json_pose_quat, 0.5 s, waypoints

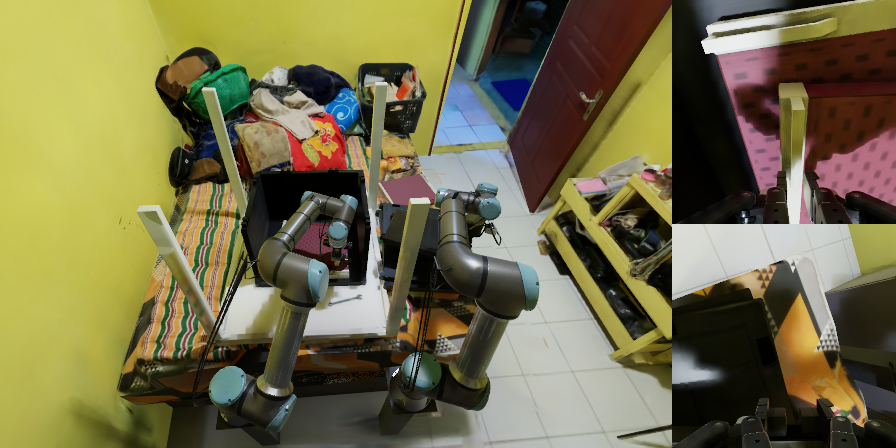R 438 -582 197, -40 22 -89, -81 37 45, 43. L 607 -87 96, 45 -4 -89, 19 98 5, 18. Camera -314 -10 1328, 65 -5 -76, -7 -100 0
{"right": {"position": [0.438, -0.582, 0.197], "rotation": [0.113, 0.525, -0.819, -0.204], "gripper": 0.043}, "left": {"position": [0.607, -0.087, 0.096], "rotation": [0.230, 0.099, 0.968, 0.002], "gripper": 0.018}}

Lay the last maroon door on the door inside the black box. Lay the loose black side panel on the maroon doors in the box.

{"right": {"rotation": [0.112, 0.525, -0.819, -0.204], "gripper": 0.003}, "left": {"position": [0.586, -0.090, 0.162], "rotation": [0.247, 0.183, 0.952, 0.001], "gripper": 0.055}}
